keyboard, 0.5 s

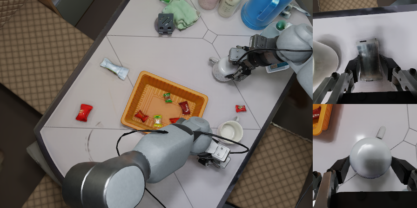R 276 1020 270, -33 94 5, 14 0 99, 73. L 231 1084 -46, 34 91 -22, -53 0 -85, 37. Camera 1110, 2 99 13, 100 -2 0

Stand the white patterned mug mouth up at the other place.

R> x6 L> f7 e1 z13
